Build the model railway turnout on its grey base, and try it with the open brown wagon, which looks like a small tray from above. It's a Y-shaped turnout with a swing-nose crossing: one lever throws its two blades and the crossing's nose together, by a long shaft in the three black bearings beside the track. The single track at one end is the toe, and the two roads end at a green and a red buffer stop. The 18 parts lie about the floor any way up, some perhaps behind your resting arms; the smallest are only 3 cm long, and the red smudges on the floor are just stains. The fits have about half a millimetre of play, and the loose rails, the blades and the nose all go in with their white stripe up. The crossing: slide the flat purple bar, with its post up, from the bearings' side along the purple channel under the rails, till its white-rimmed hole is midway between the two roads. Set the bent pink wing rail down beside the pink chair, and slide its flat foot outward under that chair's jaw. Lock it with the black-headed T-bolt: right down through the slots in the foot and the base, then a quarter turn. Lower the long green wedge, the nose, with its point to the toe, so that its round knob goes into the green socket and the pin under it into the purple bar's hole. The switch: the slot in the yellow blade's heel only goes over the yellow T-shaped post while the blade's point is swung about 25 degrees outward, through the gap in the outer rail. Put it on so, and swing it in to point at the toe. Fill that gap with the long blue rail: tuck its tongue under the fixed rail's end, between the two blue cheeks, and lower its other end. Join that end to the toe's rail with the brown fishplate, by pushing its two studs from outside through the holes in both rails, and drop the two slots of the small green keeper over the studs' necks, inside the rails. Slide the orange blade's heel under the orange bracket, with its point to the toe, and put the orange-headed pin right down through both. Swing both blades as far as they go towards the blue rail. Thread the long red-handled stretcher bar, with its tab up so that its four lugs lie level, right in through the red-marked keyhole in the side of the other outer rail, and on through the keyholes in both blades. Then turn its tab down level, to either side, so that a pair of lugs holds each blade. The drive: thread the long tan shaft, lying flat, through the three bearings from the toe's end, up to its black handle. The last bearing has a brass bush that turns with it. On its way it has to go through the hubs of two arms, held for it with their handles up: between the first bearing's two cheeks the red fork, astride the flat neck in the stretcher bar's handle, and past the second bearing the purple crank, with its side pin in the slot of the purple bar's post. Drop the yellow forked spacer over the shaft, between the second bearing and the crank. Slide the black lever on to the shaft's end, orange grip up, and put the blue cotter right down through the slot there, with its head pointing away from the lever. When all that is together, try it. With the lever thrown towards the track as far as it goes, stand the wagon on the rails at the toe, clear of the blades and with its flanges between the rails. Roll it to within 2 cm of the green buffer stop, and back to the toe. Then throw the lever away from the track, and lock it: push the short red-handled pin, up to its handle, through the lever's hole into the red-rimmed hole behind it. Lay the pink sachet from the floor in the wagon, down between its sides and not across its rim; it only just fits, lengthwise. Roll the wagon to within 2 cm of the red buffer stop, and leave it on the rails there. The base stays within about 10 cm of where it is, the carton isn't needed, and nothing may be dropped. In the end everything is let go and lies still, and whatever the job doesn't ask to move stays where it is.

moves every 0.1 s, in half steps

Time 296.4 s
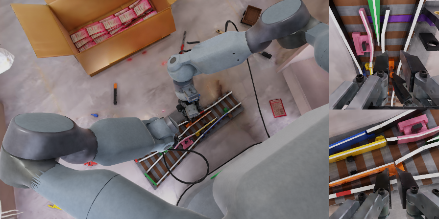C576 R526764303519586452407501464010e583643345 L506752289519597514442499581016e439608259

R501504498e503512492
R501502496
hold
R500502500
R499504502
R501504503
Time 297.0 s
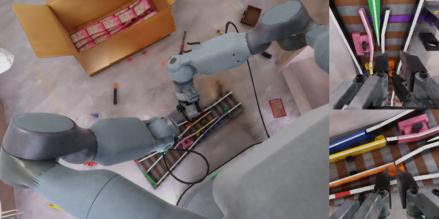C576 R526764303519586452407501464010e583644344 L506752289519597514442499581016e439608259

R499502502
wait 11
R501502498
R501504498
R501504498
R500504500
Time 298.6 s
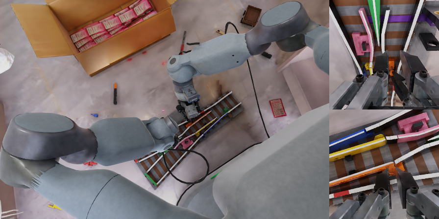C576 R526765303519586452407501464010e583644344 L506752289519597514442499581016e439608259

R500504500
R502504501
R503504499
R503504499
R501504498
R502504497
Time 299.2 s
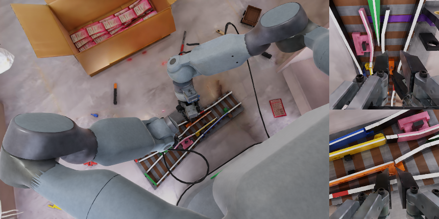C576 R526766303519586452407500464010e583645343 L506752289519597514442499581016e439608259

R501504498
R499504497
R500504500e499512490
R500504500e501512491
R500504500
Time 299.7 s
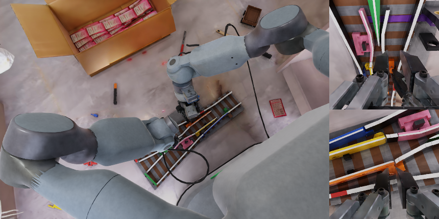C576 R526767303519586452407501463010e583646342 L506752289519597514442499581016e439608259

hold
R500506500
R500508500
R500510500
R500512500
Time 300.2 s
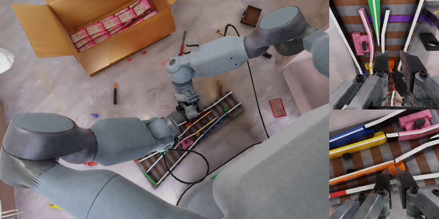C576 R526767303520585452407500463010e582647342 L506752289519597514442499581016e439608259

R500512500
R500512500
R500506500
hold
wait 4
R500500500500500500514
